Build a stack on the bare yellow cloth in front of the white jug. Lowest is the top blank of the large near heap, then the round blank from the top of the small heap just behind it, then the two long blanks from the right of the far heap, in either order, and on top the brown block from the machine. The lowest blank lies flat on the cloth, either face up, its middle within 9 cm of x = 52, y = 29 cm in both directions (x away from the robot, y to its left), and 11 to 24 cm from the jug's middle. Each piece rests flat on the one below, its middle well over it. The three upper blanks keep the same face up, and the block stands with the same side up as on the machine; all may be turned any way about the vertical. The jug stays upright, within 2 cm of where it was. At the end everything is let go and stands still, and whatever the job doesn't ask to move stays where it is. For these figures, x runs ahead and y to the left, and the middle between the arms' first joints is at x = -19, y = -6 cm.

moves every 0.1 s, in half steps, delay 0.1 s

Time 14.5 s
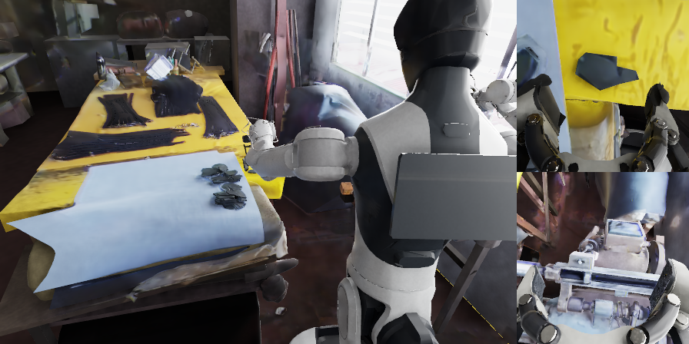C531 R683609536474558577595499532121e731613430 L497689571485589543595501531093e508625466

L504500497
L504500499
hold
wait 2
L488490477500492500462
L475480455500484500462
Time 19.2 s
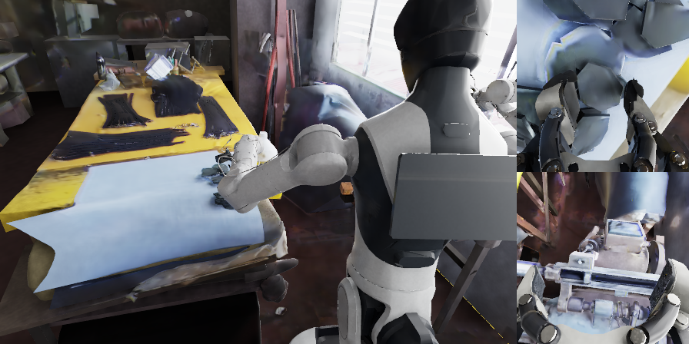C531 R683609536474558577595499532121e731613430 L475696534471591530573501568047e489634436

L502502500500500500489
L502492500
L502482500
L504456512502514502490
L506434523505526503490
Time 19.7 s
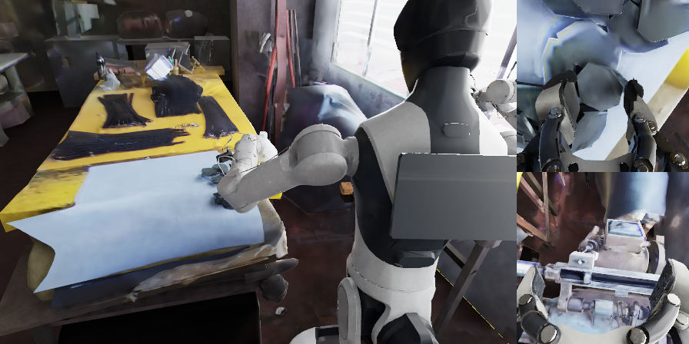C531 R683609536474558577595499532121e731613430 L476693534472591531576501565047e488633436

L503452520502518502490
L499480508
L496498501
L496498499
L496498501
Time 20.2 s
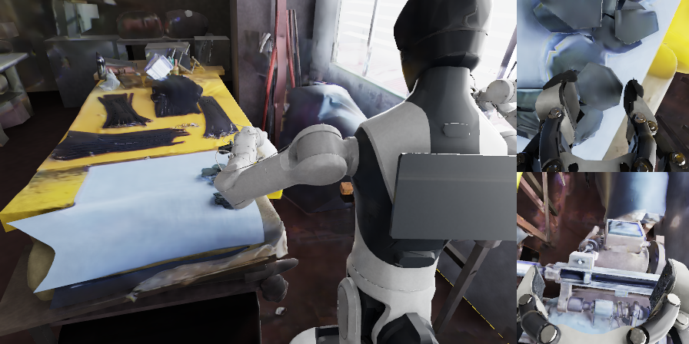C531 R683609536474558577595499532121e731613430 L477687537474591534581501559047e488631439

L496496501
L496498501
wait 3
L512494524502500502490
L526490549504502501490
L540492563504506501490
L538496565502506502490
L538500565502504502490
L538502565504504501490
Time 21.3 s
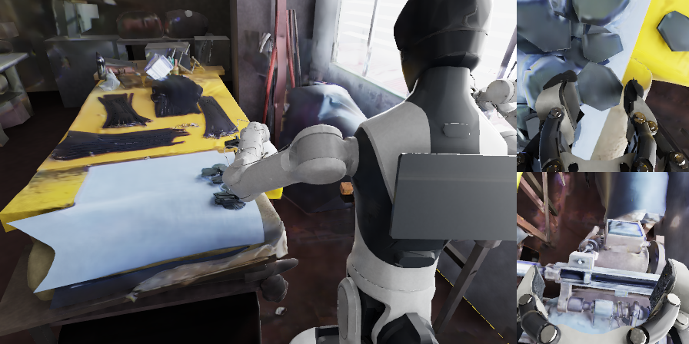C531 R683609536474558577595499532121e731613430 L484686550474589537583501556047e494631449

L538506563502504502490
L536506563502504502490
L538508565502504502490
L538510561502504502490
L537520559502506502490
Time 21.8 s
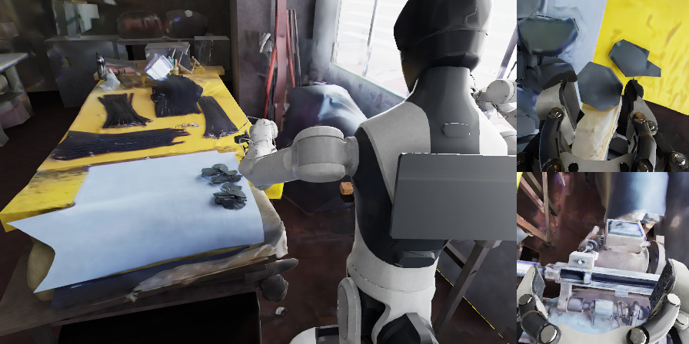C531 R683609536474558577595499532121e731613430 L493688566474588540585501553047e506628462

L533528556
L524538537
L516542522
L507532507
L506516501
